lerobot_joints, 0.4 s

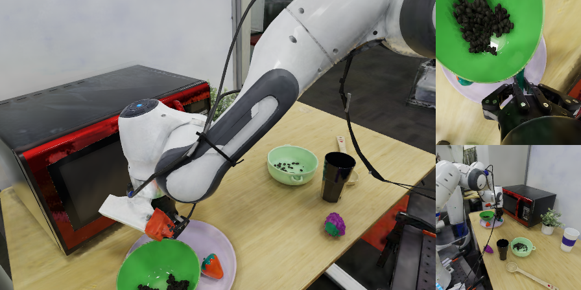R joints 14 49 14 -86 -16 134 113, 637 300 18, -1 0 -100, 99 16 -1, 21. Camera 270 579 565, 50 -68 -54, -81 -58 -2
{"j1.pos": 13.9, "j2.pos": 49.4, "j3.pos": 13.8, "j4.pos": -86.4, "j5.pos": -16.2, "j6.pos": 134.3, "j7.pos": 113.5, "grip.pos": 24}

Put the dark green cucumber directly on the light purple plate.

{"j1.pos": 13.8, "j2.pos": 49.1, "j3.pos": 13.8, "j4.pos": -86.8, "j5.pos": -16.2, "j6.pos": 134.4, "j7.pos": 113.6, "grip.pos": 43}
